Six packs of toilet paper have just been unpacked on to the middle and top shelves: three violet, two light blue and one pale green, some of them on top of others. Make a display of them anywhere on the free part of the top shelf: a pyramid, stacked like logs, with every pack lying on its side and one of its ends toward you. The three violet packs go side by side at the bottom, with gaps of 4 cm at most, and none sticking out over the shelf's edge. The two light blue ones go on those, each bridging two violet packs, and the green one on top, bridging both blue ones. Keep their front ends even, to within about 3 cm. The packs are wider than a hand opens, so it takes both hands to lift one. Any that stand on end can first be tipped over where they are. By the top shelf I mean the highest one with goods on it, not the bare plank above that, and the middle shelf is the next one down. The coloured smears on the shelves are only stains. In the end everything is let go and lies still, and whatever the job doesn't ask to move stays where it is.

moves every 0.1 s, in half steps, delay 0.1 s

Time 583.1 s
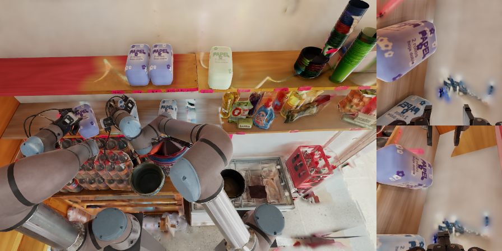C557 R392710419445545571485412545000 L353713411510546588484413547040

R470538506 L470528498
R470536506 L470528498
R469536507499498501500 L470528498501498501500
R467538506 L469528499
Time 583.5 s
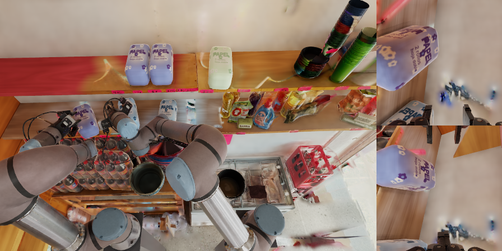C557 R388714420445545571485412545000 L349716411509545589484412546040

R466538507 L469530499
R464538506497496500500 L467530500
R464538506 L467530500500498500500
R463540507 L466530499
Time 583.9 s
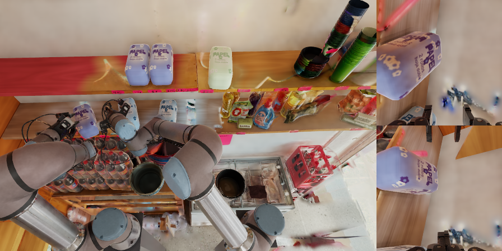C557 R384718421445545570485412545000 L346719410508545589484412546040

R467538506 L469528499
R466538507496496498500 L469528499497496500500
R467536509494496497500 L469528499496496498500
R464538509493494498500 L469528499494494500500
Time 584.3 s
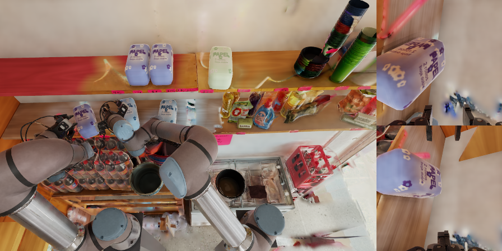C557 R380722422444546569484412546000 L341723410507545589484413546040

R464538509493494498500 L469530499493494498500
R463538510493494498500 L467532500493492498500
R464538512493494498500 L467532500493492498500
R464538512492494497500 L467532500493492498500
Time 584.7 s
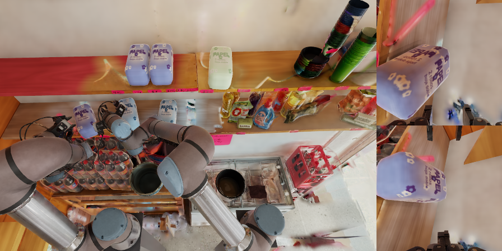C557 R376725423443548566482414547000 L338726410506547588482414547040

R464538512492494497500 L467530500494494497500
R473530509494496497500 L475524499494496497500
R476528509494496497500 L476522498494496497500
R477526508494494497500 L477522499494494497500
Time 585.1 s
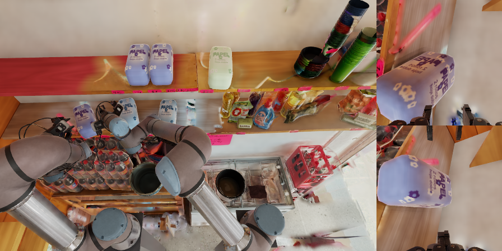C557 R372729425441551563480415549000 L334730410503550587480415549040

R477526508494494497500 L479520498494494497500
R477526508493494496500 L480520499494494497500
R477524508493494496500 L480520499494494497500
R480524508494494497500 L482518501494494497500
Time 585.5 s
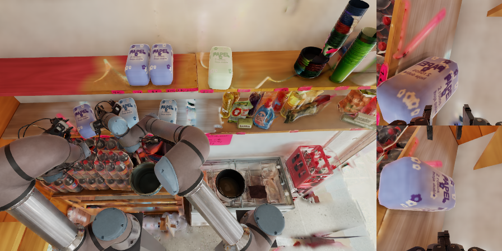C557 R369732425441553561478417551000 L332732410502551586478417550040

R480522508494494497500 L483518499493494498500
R483520508494496497500 L483516499494494497500
R484518507494496497500 L486514500494496497500
R486518505496496498500 L487512498494496497500
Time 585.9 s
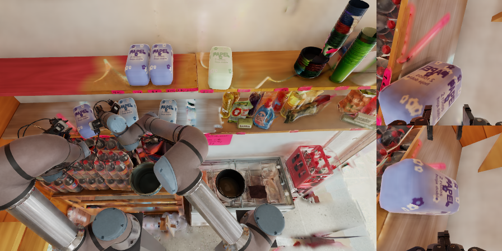C557 R367733426440555558476418552000 L330734410501553585476418552040

R489516505 L489512500
R490516504496496498500 L489510500
R490514504 L492510500496498498500
R491514503 L492508500
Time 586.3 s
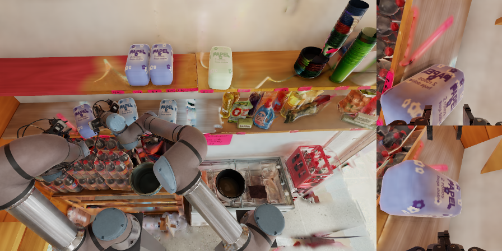C557 R365735427439556556475419553000 L328735410500555584475419553040

R493514504 L492508500
R493512504 L493508498497498500500
R494512503497498500500 L494508500
R494512503 L494506500
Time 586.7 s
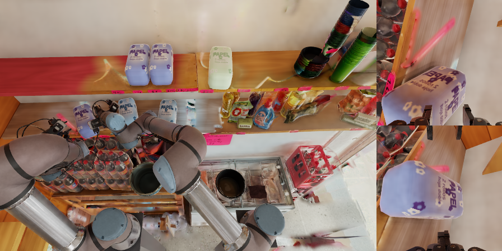C557 R364736427439557556474420553000 L327736410500556583474420554040

R494512503 L494506500499496499500
R494512503497498497500 L494506500
R494512503 L494506500
R494512503 L494506500497498500500
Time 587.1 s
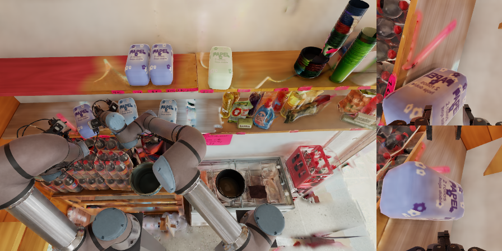C557 R363736427439557554473420554000 L327737410499556583473420554040

R494512503 L494506500
R494510503497498500500 L494504500
R496510501 L494504500
R496510501 L494504500499498499500
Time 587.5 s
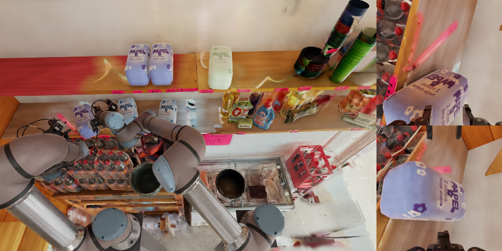C557 R362737427439558554473421554000 L326738410499557582473420554040

R497508503 L497504500
R499508501
R499508501
R500506500
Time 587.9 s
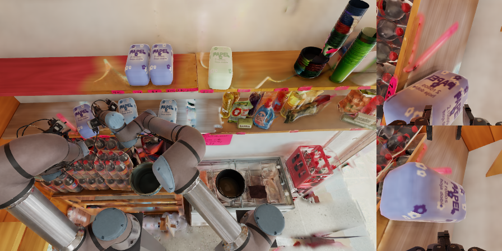C557 R362737428438558553473421555000 L326738410498557582472421554040

R500506500
R501504501
hold
hold
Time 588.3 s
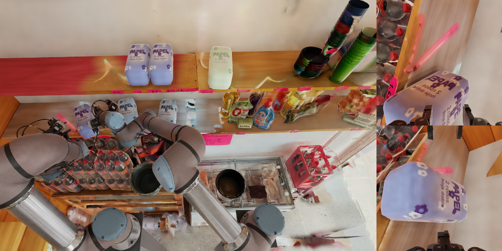C557 R362738428438558553472421555000 L326738410498557582472421554040

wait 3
R494508505 L497508506
R491518511 L495518513
R487526518 L492528521
R485532522 L491532525
R484536524 L491534528
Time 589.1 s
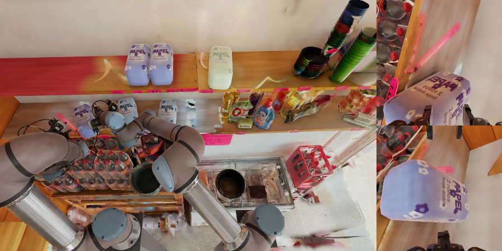C557 R361740429438558553473421555000 L325740411498557582472421554040

R482538525 L489536529
R482538525 L491536531
R485534522 L491532528
R485534522 L492532527
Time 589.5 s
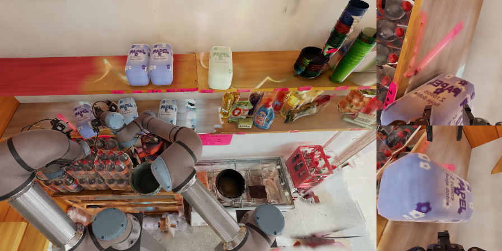C557 R359744432438558553473421555000 L324744415498557582472421554040

R485534522 L491532528
R482536522 L491534528
R482536522 L491536528
R482536522 L491536528
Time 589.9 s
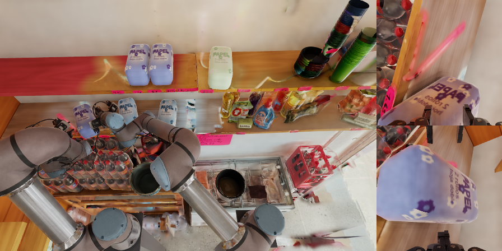C557 R357748435438558553473421555000 L323748418498557582472421554040

R482534522 L492534527
R484532521 L492530527
R485528519 L492528524
R488526517 L494524522
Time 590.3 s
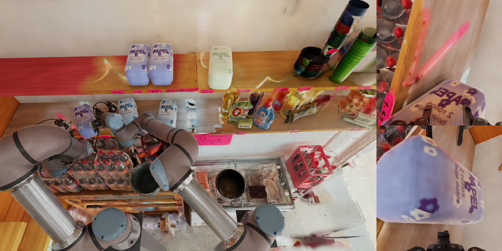C557 R355753437438558553473421555000 L322753421498557582472421554040

R490524515 L494522520
R490520512 L495520518
R490518512 L497518517
R490516510 L497516514
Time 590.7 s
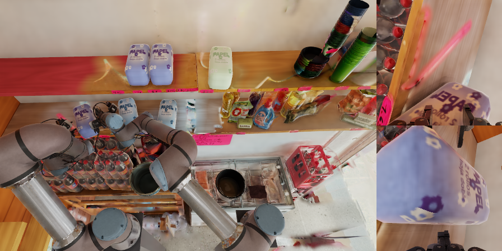C557 R354756439438558553473421555000 L322756423498557582472421554040

R490516510 L497514514
R491514508 L498514513
R493510507 L498510510
R493510504 L498508510
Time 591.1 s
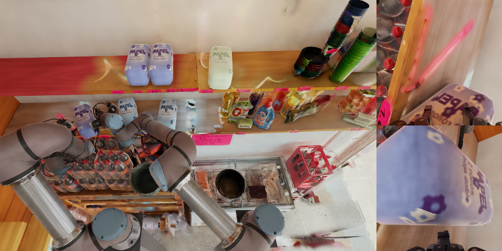C557 R353757440438558553473421555000 L322757425498557582472421554040

R493508504 L500506508
R491508503 L500506508
R493506501 L503506509
R492506500 L503506509
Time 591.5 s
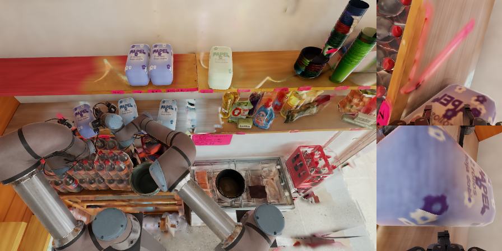C557 R352759441438558553473421555000 L322759426498557582472421554040

R493504498 L501504507
R493504498 L503502506
R492502497 L503502506
R492502497 L504500504
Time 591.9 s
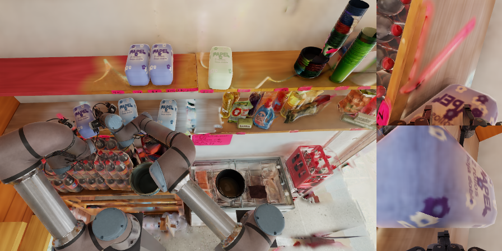C557 R351759441438558553473421555000 L322759426498557582472421554040

R492500494 L505500506
R492500494 L505500506
R492500494 L507500504
R492500494 L507500504
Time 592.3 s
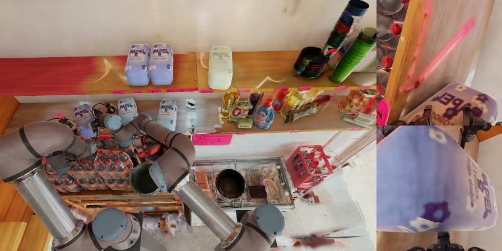C557 R350759441438558553473421555000 L323759427498557582472421554040

R490500495 L508500503
R490500495 L508500503
R492500494 L508500503
R492500491 L508500503
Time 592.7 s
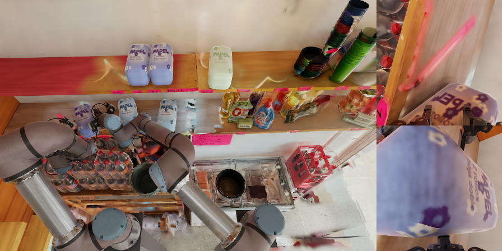C557 R350759441439558553473421555000 L323759427498557582472421554041

R492500491 L506500503
R492500491 L506500503
R492500491 L506500503
R493500490 L506500503
R493500490 L506500503
R493500490 L506500503
R493500490 L506500503
R498488483 L511490495
R502478476503498500500 L517480489501502501500
R511462462504500502500 L525462477504504502500
R519442450508500503500 L531444466508504503500
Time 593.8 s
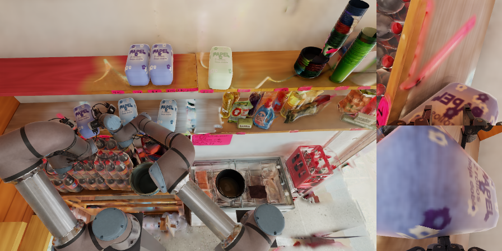C557 R351759440439559554473421555000 L324759427498557582472421554041

R528422436511502506500 L538426453513506505500
R534410425515502508500 L546414443515506508500
R538404418517504509500 L549408438518506508500
R541402415517504509500 L552406435518508508500
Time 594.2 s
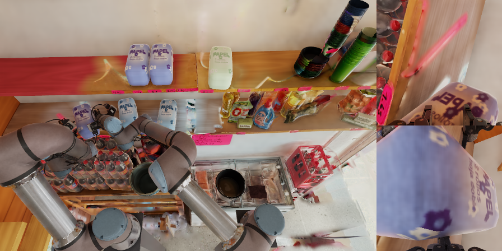C557 R355751434439555557475418552000 L328750420498553585475418551041

R542402414518504510500 L552406432518508508500
R544404412518504510500 L553408431518508508500
R544404412518504510500 L553408431518508508500
R545406411518504510500 L555408430518508508500
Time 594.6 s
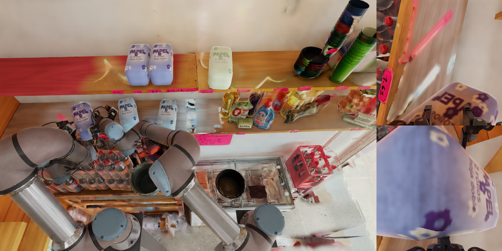C557 R361740425439548563479414546000 L334740412498547588479414546041

R547406412518502508500 L555410430518508508500
R547406412518502508500 L555410430518508508500
R547406412518502508500 L555410430518508508500
R547406412518504508500 L553408431520506506500
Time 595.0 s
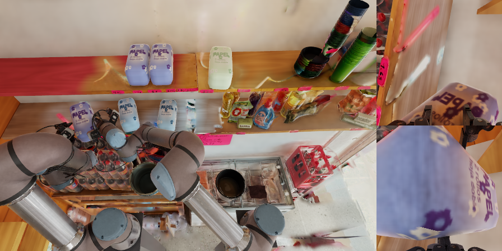C557 R367730415439541567483410540000 L340729403499541591483410540041

R545404414520504509500 L555408432521506508500
R547402415520504509500 L555406432521508508500
R545402417520504509500 L553404434521508508500
R547400418520504509500 L554402435521508508500
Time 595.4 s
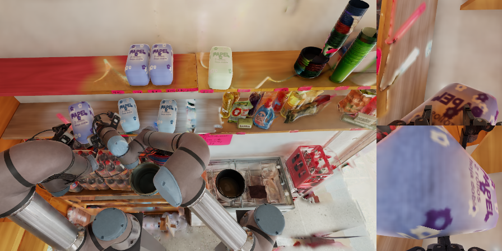C557 R373719406439534572487407533000 L345719395500533594486406533041

R546398421521504508500 L553400437521508508500
R545396422522504509500 L554398438522508509500
R546392426522504509500 L554394441524508508500
R548388428524506508500 L556390445524508508500
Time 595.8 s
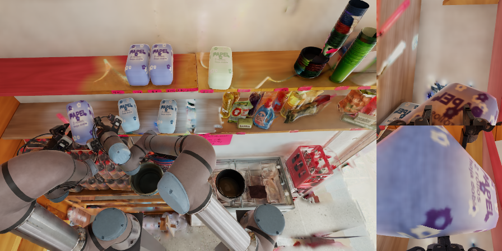C557 R379707398440526576491404525000 L351707388501525597490404525041

R547386436524506508500 L555388454524510508500
R547384442524506508500 L555386459524510508500
R548382458524506508500 L555382476524510508500
R548380472521506508500 L556380489524510508500
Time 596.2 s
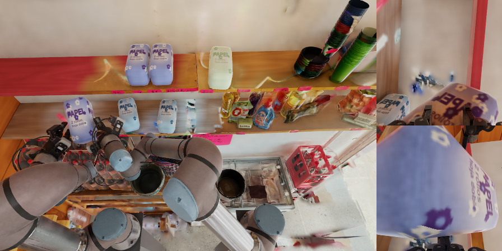C557 R386694392442516580494401516000 L357694382504515599494401516041

R547384500518506508500 L555384517520510506500
R545386524514506506500 L552388541515510505500
R538398547508506503500 L546398564508510503500
R533406565503506500500 L543408581503510500500
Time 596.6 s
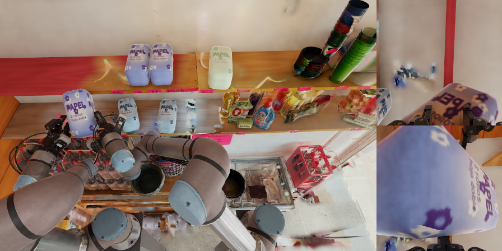C557 R392681393445509583497400509000 L363681385507508599497400508041

R527414576497506500500 L537414592497510500500
R523420583493504498500 L534420597493510498500
R520420588487506498500 L531422603487510495500
R518420590483506497500 L529422607483510497500
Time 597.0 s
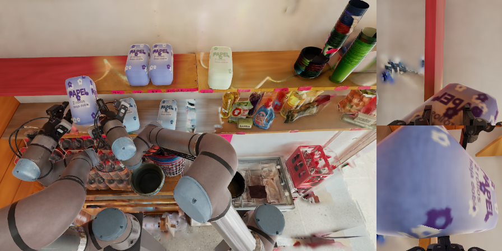C557 R395673402447510584497401510000 L366672394510509599497401510041

R516422590479506495500 L528422606479512495500
R516424587476506495500 L526424604476512495500
R509438565480504497500 L523440580480510497500
R506454544484504498500 L518456557486508497500
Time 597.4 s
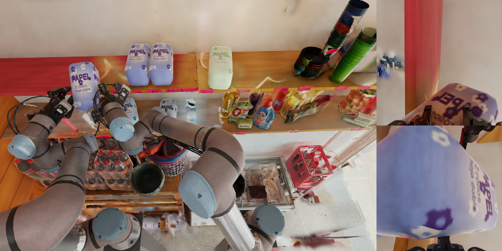C557 R398664414450518585495402518000 L368664407513517598495402518041

R502468526490502498500 L514470536490506498500
R498478513494500500500 L512480522496506498500
R497482506 L511484514496504498500
R496486501497498500500 L510488510
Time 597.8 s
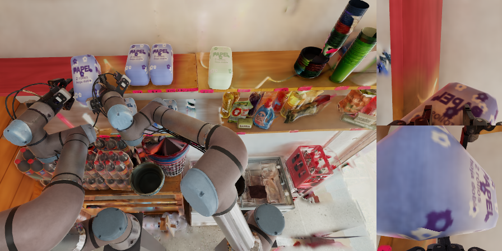C557 R399660419452523585495403523000 L369660413516522596495403523041

R497488500 L510490510
R496488498497498500500 L508490509
R496488498 L508490509
R494488497 L508490509499504499500
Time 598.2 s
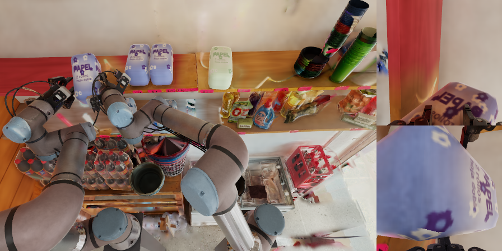C557 R399660420453524585494403525000 L369659414516523596495403524041

R494490497497498500500 L508492509
R494490497 L508492509
R494490500496500501500 L510492507497504500500
R494490500 L508492506
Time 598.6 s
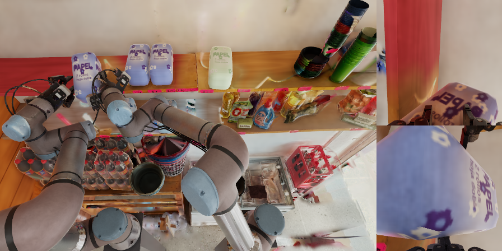C557 R399659420453525585494404526000 L370659415517524596494403525041

R494490500 L510492507
R494490497 L508492506
R495490494 L508494503
R495492494 L508494503
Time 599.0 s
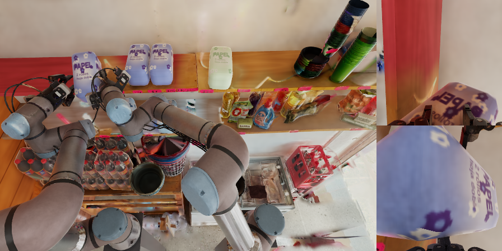C557 R399659421454526585494404527000 L370658415517525595495404526041

R493492493 L507496502
R493492493 L508496500
R493494493 L508496500
R493494493 L508496500
R493494493 L508496500
R496490501497498500500 L510492510496504498500
R497486511492500500500 L511488523492506497500
R499482520489502500500 L512486533489506497500
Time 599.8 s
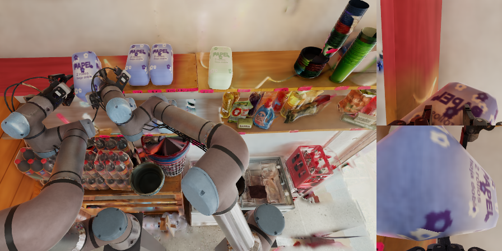C557 R399658422454527585494404528000 L370658416517526595495404527041

R501480527486502500500 L513482540486508497500
R502478528484504498500 L516482543483508497500
R502476531484504498500 L516480546483508497500
R501480524487502498500 L514484536486508497500
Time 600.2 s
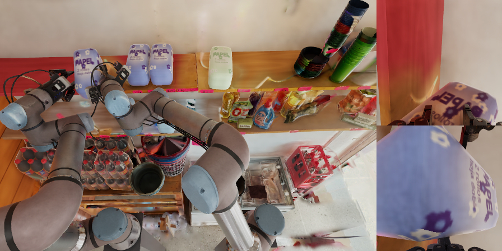C557 R400657426456533584494406534000 L370656421520532593494406533041

R501484524486502500500 L514488539486508497500
R501490527483504499500 L514494539484508498500
R500492530483504499500 L516496543483508497500
R500494533480504499500 L516498546480508497500
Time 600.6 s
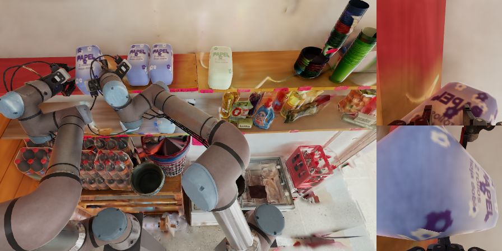C557 R401655429458538582494408539000 L371655425522536591494408538041

R500494530482504498500 L514500544480508497500
R500500530483504499500 L514506544482508498500
R500504530483504499500 L514510544482510498500
R500508530483504499500 L514514544483510497500
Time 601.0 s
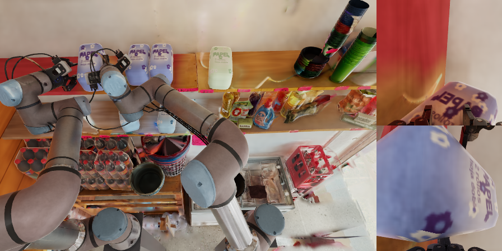C557 R402656434461545580494412547000 L372655431525544586494412547041

R499510531483506499500 L516516546483510497500
R500512533483506499500 L517518544483510497500
R500512530484506501500 L517516542484508498500
R501514527487504501500 L517518539487508498500
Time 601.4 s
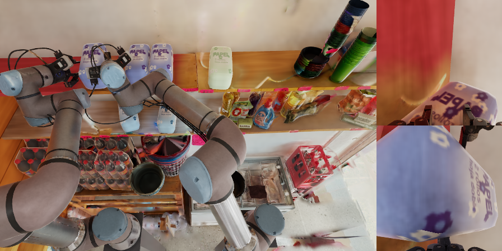C557 R403658439464552578495416554000 L373657436527550582495415553041

R499516525490504501500 L516520537490508498500
R498516521493502501500 L515522533490508498500
R497516520493502501500 L513522532493506498500
R497514517494502503500 L513520529493506498500
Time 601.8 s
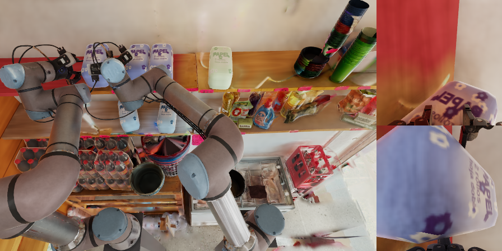C557 R404660443466555576496418557000 L373660440529553579496418557041

R497512514 L513518526494506500500
R495510513496500501500 L513516523496506498500
R495510510 L512516519496506498500
R495508510496500501500 L512514519496506498500
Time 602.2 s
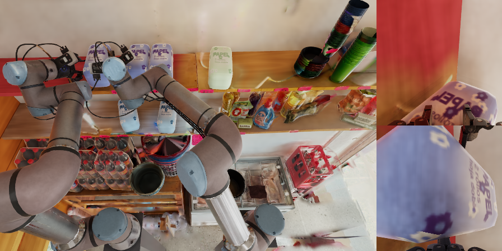C557 R404663445466557575497419559000 L374662443530555578497419558041

R494506508 L512512516496504498500
R494506508 L512510516
R494504505 L512510513
R493504504499500501500 L511508512499504499500
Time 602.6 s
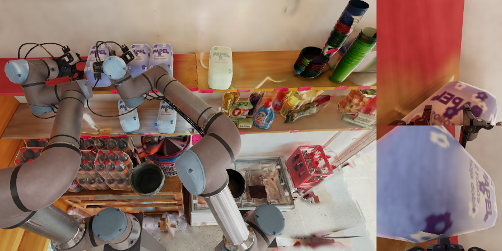C557 R405664447467558575497420560000 L374663445531556577497420560041

R494502503 L511508512
R493500501 L510506510
R493500501 L511506509499504499500
R493500501499500501500 L511504509
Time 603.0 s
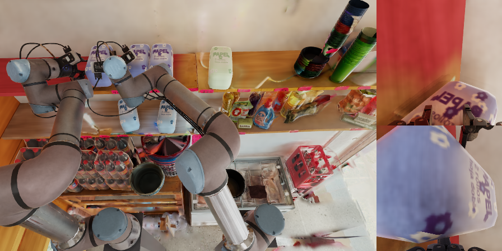C557 R405665448467558574497421561000 L374664446532556576497420560041

R493498501 L511504509
R494498500 L511504509497504500500
R494498500 L511504509
R494498500 L511504506
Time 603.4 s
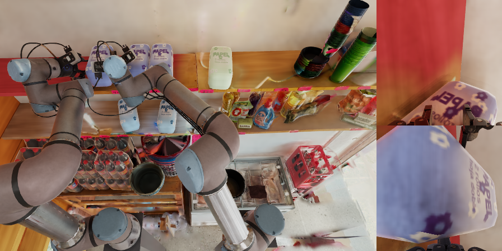C557 R405666448468559574497421561000 L374665447532557576498420561041

R493498498 L511504506
R493498498 L510504505
R493498498 L510504507
R492498500 L510506507
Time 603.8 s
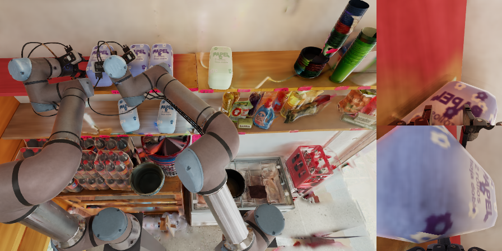C557 R405666449468559574497421562000 L375666448532557575498421561041

R492500500500500503500 L510506507
R492500500 L508504506
R492498497 L510502505
R492496497 L510502505
